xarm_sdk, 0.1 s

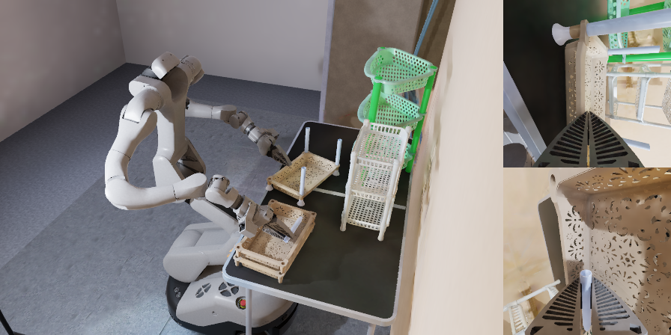R 584 -234 79, 74 23 -63, -66 8 -74, 16. L 438 269 58, 87 -34 -36, 35 -11 93, 0. Camera 886 -1462 1253, -28 77 -56, 94 34 0
right.set_servo_cartesian([583.6, -234.3, 79.2, -130.4, 12.4, -82.7])
right.set_gripper_position(112)
left.set_servo_cartesian([438.3, 269.2, 57.9, 111.4, 1.1, 68.8])
left.set_gripper_position(0)

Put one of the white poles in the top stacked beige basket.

right.set_servo_cartesian([582.5, -230.9, 74.0, -130.4, 12.4, -82.5])
right.set_gripper_position(221)
left.set_servo_cartesian([435.6, 272.1, 50.1, 112.5, 1.0, 69.1])
